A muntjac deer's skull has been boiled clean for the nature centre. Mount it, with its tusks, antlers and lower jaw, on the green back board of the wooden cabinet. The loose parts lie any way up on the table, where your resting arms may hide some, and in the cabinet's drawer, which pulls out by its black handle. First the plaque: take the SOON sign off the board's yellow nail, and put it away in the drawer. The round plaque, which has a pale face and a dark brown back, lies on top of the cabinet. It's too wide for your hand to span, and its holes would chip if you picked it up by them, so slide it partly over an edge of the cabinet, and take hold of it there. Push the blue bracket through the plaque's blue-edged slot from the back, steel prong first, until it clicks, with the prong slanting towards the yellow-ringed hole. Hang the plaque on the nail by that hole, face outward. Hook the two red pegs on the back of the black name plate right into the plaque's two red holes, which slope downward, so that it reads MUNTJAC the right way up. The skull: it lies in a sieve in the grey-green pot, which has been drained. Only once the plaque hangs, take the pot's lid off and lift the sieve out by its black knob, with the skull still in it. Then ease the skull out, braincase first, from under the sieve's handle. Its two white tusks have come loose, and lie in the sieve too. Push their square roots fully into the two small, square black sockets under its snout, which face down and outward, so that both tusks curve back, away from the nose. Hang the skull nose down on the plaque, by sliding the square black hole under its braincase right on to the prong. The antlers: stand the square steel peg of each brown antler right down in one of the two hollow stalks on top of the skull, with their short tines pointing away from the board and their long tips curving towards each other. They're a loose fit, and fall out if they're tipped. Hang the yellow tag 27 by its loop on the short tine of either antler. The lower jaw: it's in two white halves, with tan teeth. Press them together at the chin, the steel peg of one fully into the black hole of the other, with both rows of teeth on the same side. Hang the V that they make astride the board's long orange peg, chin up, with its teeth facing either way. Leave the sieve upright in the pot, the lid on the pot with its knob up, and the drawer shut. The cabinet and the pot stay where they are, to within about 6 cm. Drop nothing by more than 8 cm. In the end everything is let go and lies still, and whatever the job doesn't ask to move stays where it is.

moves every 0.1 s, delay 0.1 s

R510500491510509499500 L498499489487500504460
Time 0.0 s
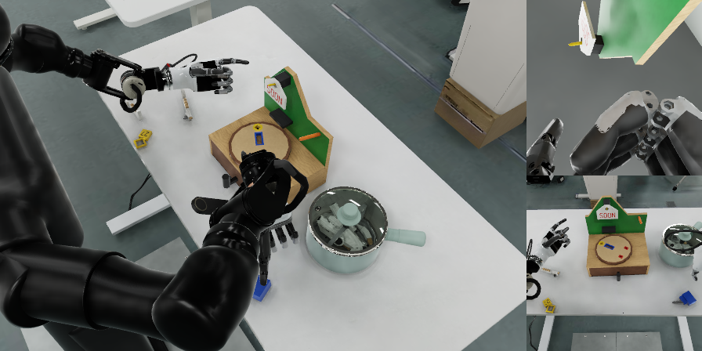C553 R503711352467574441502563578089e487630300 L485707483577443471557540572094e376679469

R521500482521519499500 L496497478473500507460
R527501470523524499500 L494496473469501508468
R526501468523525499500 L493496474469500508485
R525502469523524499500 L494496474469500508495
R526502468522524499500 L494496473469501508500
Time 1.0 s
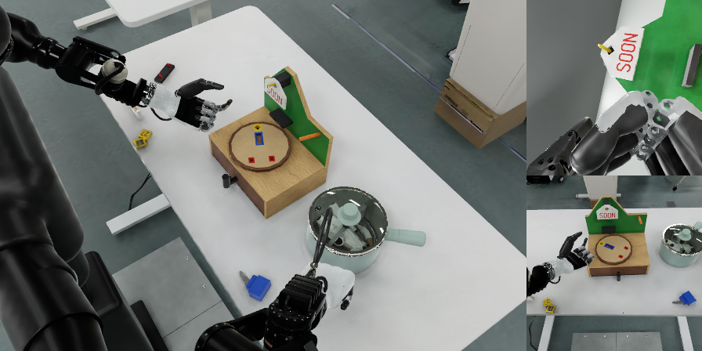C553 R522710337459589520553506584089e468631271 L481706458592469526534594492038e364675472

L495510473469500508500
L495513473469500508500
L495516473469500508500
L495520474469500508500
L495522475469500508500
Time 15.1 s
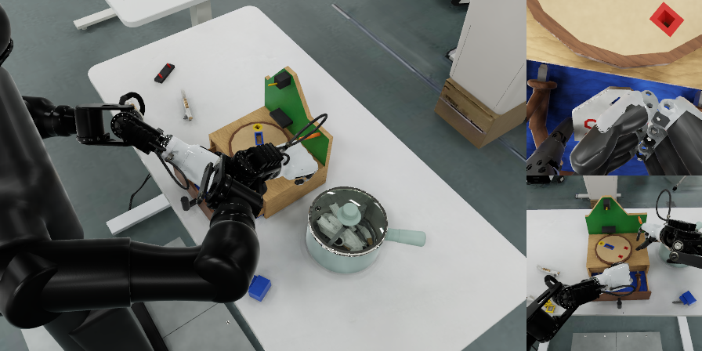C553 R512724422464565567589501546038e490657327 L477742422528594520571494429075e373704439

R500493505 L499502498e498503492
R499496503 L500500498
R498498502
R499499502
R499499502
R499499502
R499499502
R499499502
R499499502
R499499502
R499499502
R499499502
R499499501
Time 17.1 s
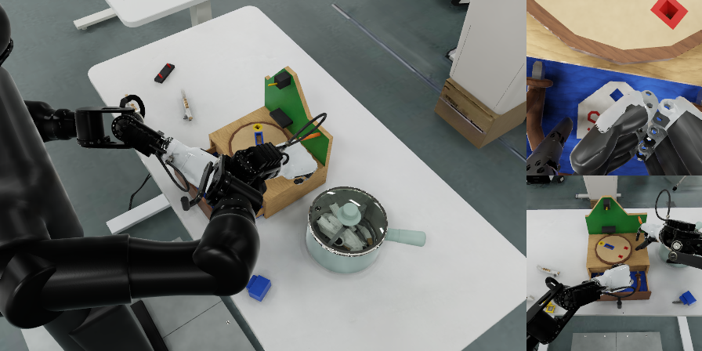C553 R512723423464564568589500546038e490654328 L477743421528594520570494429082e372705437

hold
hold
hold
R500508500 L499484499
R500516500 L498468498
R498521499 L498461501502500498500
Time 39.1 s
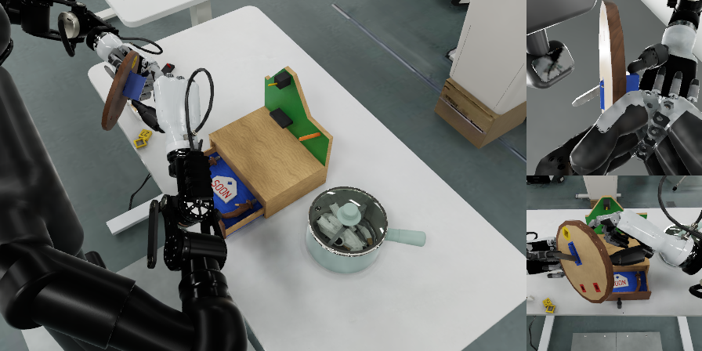C553 R447658416410498544535436568042e486666302 L441662428521441422589544490008e346654476

R501502501502496502490
R498499500499502500490
R497499499
R498500498
hold
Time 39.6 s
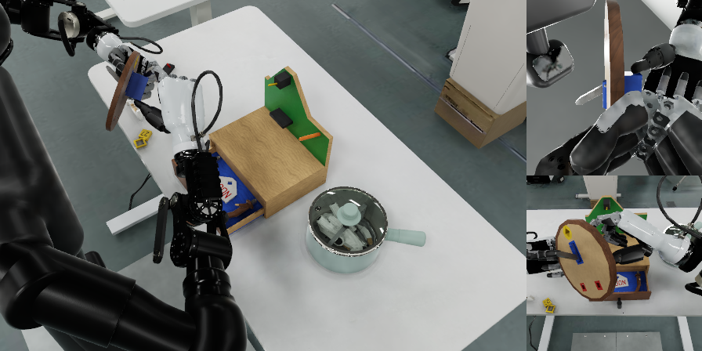C553 R448659416409495541535435568042e486668303 L441662428521440422590544491008e346654476

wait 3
R499500500500499500523
R499500500500499500523
R499500500500500500515
R500501500499500500505
hold
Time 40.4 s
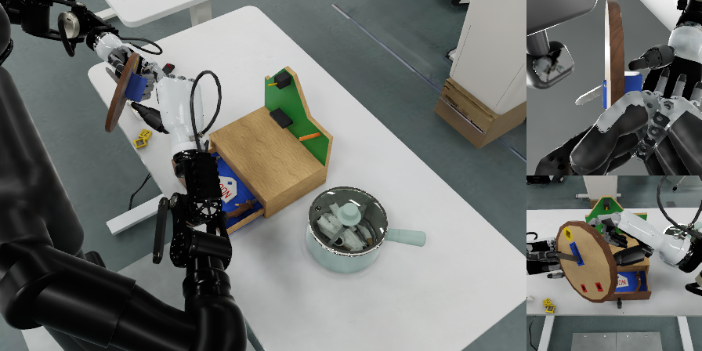C553 R447658416409495540534435568053e486668303 L441662428520441422589544490008e346654476

R502501501
R502501501
R513503496
R525504491499500501500
R527512494493500508492
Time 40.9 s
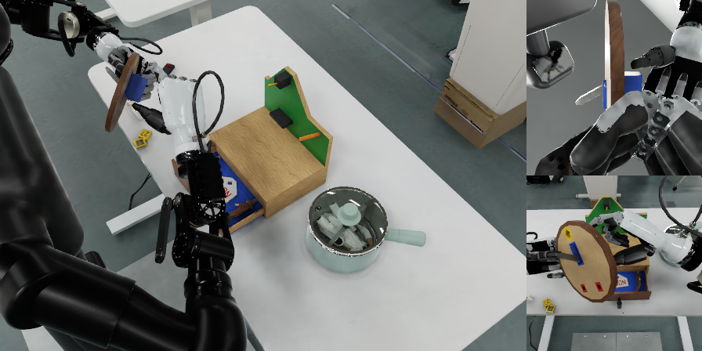C553 R449658414408494539533435568053e486668302 L441662428520441422589544490008e346654476

R522520499488499514492
R517526503484497521500
R515531506480496526500
R511531507480495526500
R510529508481495525500
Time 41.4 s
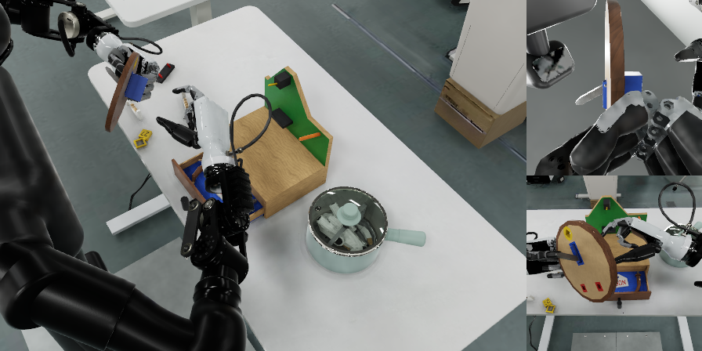C553 R459669415412472538546470584052e485668301 L441662428520441422589544490008e346654476

R510529508482496524500
R510528508482496524500
R509528508482495524500
R509528508482495524500
R509528508482495524500
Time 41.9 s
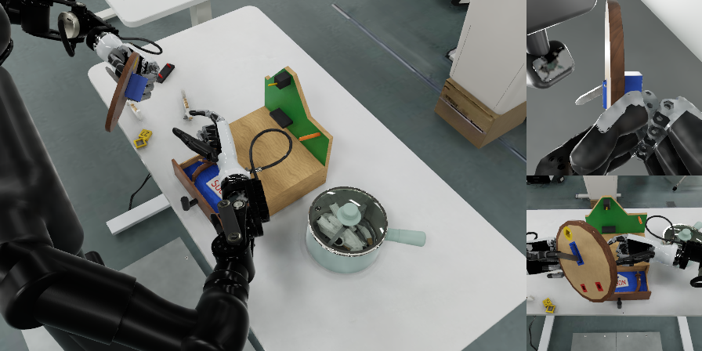C553 R464684418428448545540522589052e485672307 L441662428520441422589544490008e346654476

R508528508482495524500
R508527508482495524500 L511504506505497499497
R508527508482495524500 L523507512511494498497
R508527509482495524500 L536510519517490498497
R508527509482495524500 L544512523521487497497
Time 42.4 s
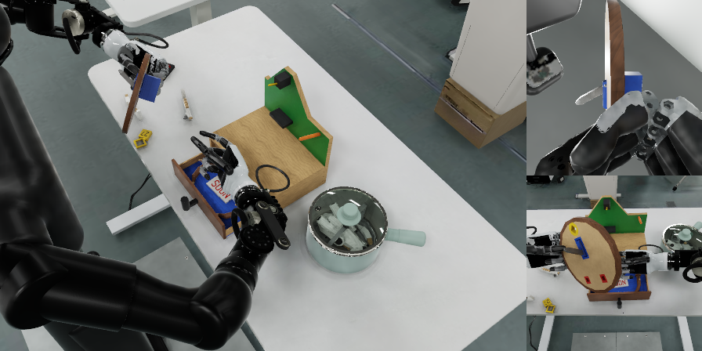C553 R470699422452437560512564576052e485675317 L448665431525449418590543501008e348655477

R505519507488496516500 L544515523521487497497
R501512505493497509500 L543518521520488497497
R500505503497498504500 L542525521521488497497
R499502501 L542531521520488497497
L544537522520488497497
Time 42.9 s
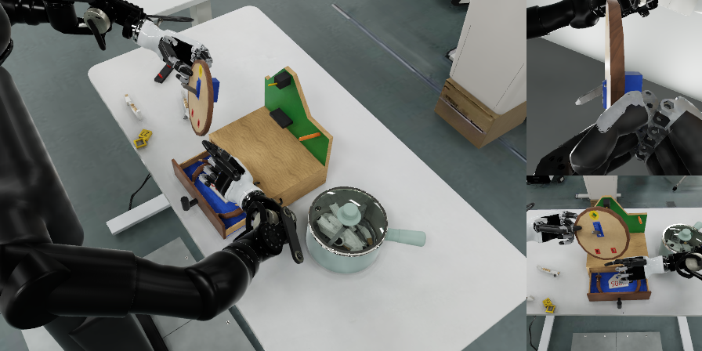C553 R472707424463438569493576565052e483677327 L471677444545482412587531538008e360660478

L546542522521488498497
L541536519517490498497
L535528515512493498497
L528518514506496499497
Re502495502 L524511514
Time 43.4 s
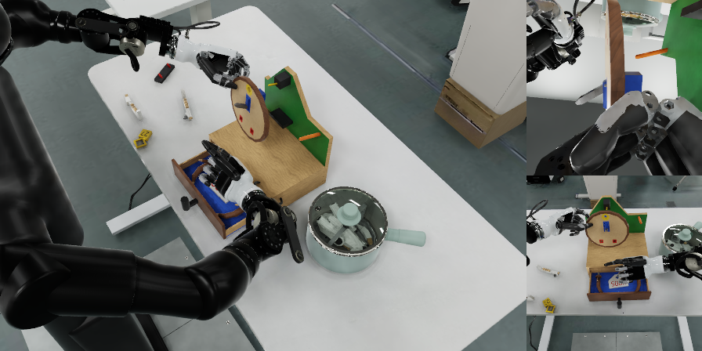C553 R472707424462438568493576565052e483677328 L491695455560505420579513560008e374667475

Re502495502 L513503509
R502497502 L504500503
R502499501
hold
hold
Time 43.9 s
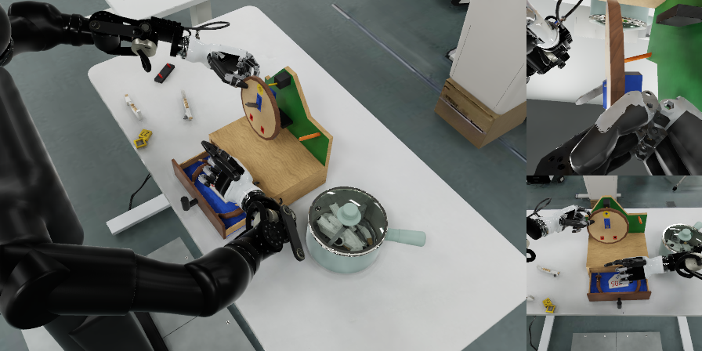C553 R471707424462438569493576565052e483676328 L496697458560506420579513561008e380669473

hold
L503500502502499500497
L505500503502498500497
L505500503
L505501504501498501497
L506501505501497501497
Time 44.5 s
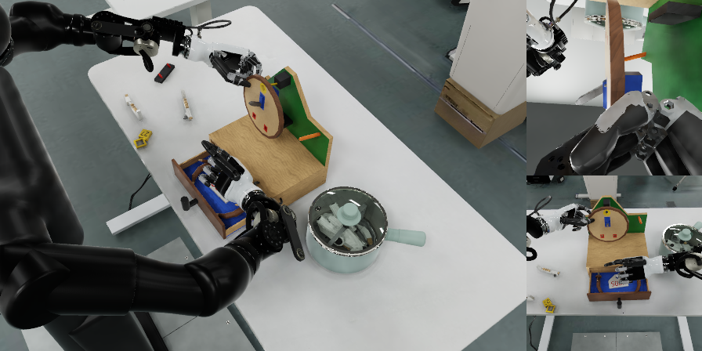C553 R472707424462438568493576565052e483676328 L497697459562507422577512562008e381668473

L505501504
L503501502
L502501502
L502500501
L503501502
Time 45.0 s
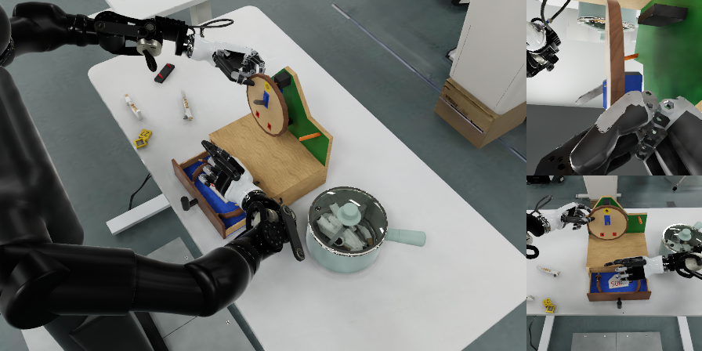C553 R472707424462438568493576565052e483676328 L499698460564508423576512564008e383668472

L504501503
L505502504
L504501503
L504501502
L505502503
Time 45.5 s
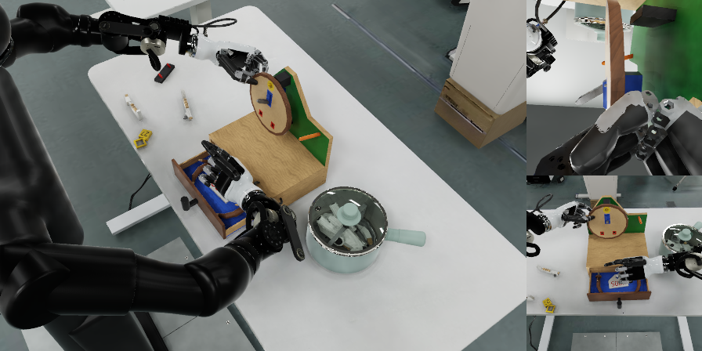C553 R472707424462438568493576565052e483676328 L501698462564508423576512564008e385668472

L505502503
L503501502
hold
hold
L500500500
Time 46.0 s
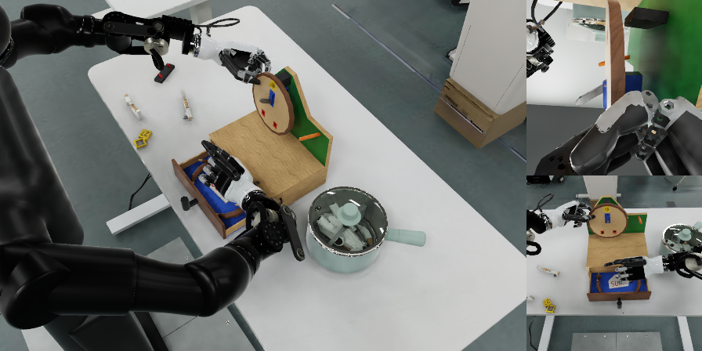C553 R472707424462438568493576565052e483676328 L502699462563508423576512564008e386669471

hold
hold
hold
L500500500500500500517
L500500500500500500517
L500500500500500500508
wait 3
L492496511
L484493521
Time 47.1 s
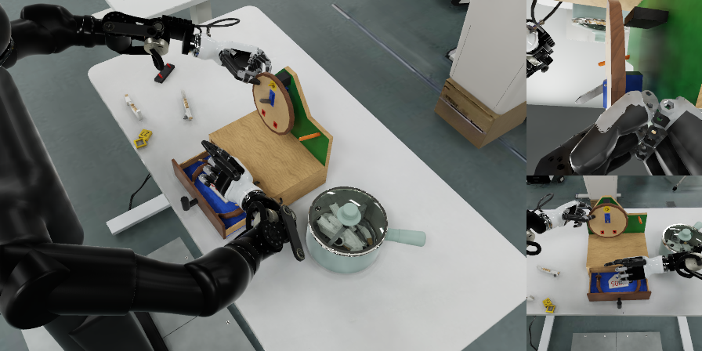C553 R472707424462438568493576565052e483676328 L502698462563508423576512563013e385668471

L476499530503498503540
L471508530505497506540
L462519534508495510540
L456527538510494512537
L456529539511493513524
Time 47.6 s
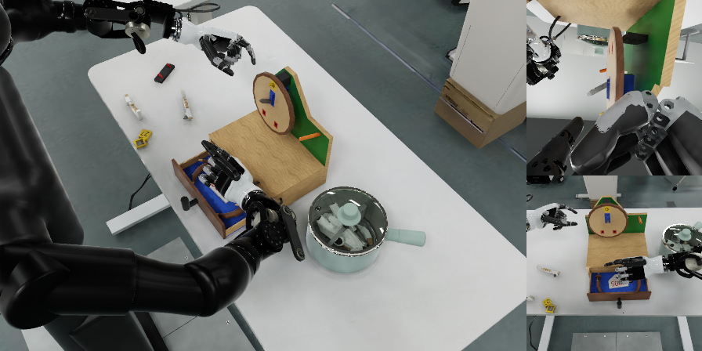C553 R472707424462438568493576565052e483676328 L488701477565520427572513568069e375663476

L458529536511493513509
L459527534510494512500
L458528535510494512500
L458528535511494512500
L458528534510494512500
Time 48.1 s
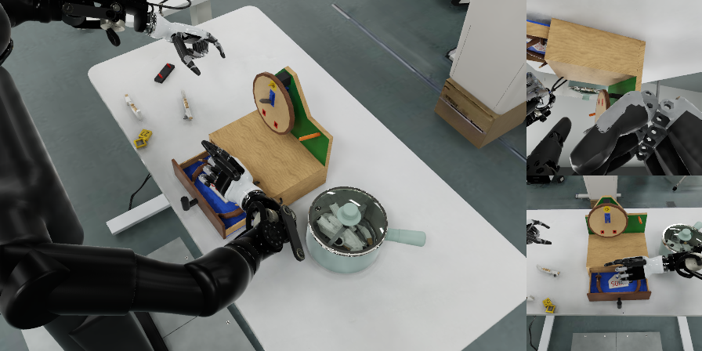C553 R472707424462438568493576565052e483676328 L467715495565547441561513578084e363657478

L458527534510494512500
L458527534510494512500
L458527534510494512500
L458528535510494512500
L458528535510493512500
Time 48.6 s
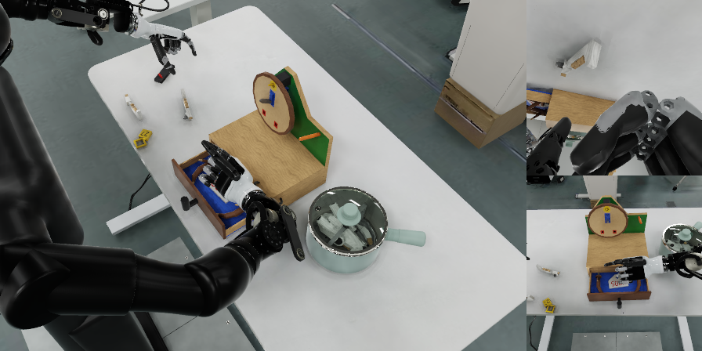C553 R472707424462438568493576565052e483676328 L447728512558570458551509586084e357655478

L457528534511493513500
L457528534511494513500
L458527534510494512500
L475517519505496507500
L491507504
